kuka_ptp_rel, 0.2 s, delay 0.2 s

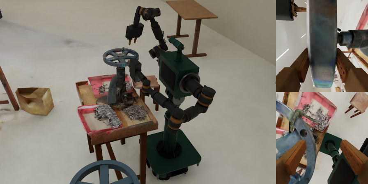R joints 65 92 145 57 145 -110 -71, 299 -229 487, 11 -24 -97, -92 -39 -1, 46. L joints -17 62 3 -104 -12 -10 -2, 397 -10 426, 9 -100 1, 3 0 -100, 28. Camera 872 1473 1243, -28 -78 -56, -94 34 0

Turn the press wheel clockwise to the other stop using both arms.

R: PTP_REL {A1 0.57, A2 -1.23, A3 -0.26, A4 1.03, A5 -0.26, A6 -0.01, A7 -0.47}
R: GRIP(46.3)
L: PTP_REL {A1 0.17, A2 0.39, A3 0.37, A4 2.09, A5 -0.14, A6 -2.68, A7 0.39}
L: GRIP(24.7)
